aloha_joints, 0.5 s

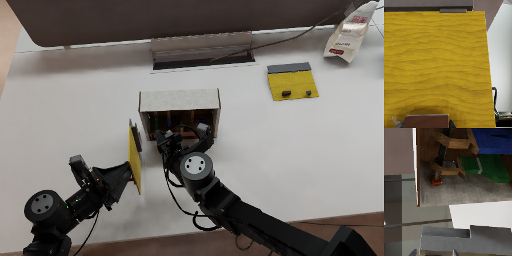R joints 40 120 75 34 10 92, 481 63 155, 85 49 -21, -18 -10 -98, 23. L joints -5 98 35 56 42 -89, 405 144 145, 66 -75 -11, 16 0 99, 26. Camera 155 7 756, 50 -3 -87, -8 -100 0
[-0.081, 1.718, 0.611, 0.974, 0.729, -1.552, 0.29, 0.698, 2.093, 1.315, 0.592, 0.175, 1.600, 0.26]

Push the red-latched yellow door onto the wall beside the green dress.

[-0.074, 1.797, 0.654, 1.016, 0.801, -1.557, 0.00, 0.763, 2.289, 1.484, 0.778, 0.491, 1.585, 0.25]
